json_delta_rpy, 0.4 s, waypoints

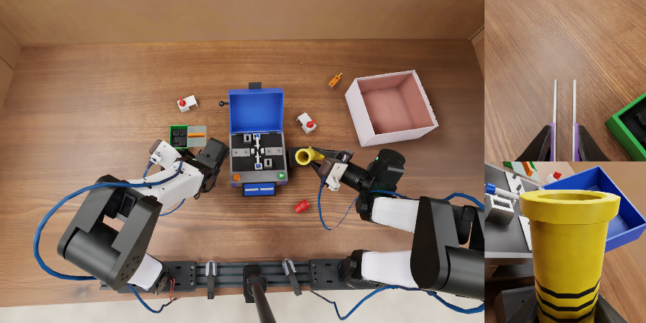R 302 -165 94, 59 77 -24, 72 -37 59, 34. L 302 243 51, 44 69 -57, 85 -52 2, 19. Camera 63 31 787, 31 -1 -95, -1 -100 0

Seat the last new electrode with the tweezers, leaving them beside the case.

{"right": {"position": {"x": -0.2, "y": 0.1, "z": 0.0}, "rotation": {"roll": 0.0, "pitch": 0.0, "yaw": 0.1}, "grip": 0.23}, "left": {"position": {"x": -12.6, "y": 21.0, "z": -34.2}, "rotation": {"roll": 4.9, "pitch": 0.1, "yaw": 3.3}, "grip": 0.19}}
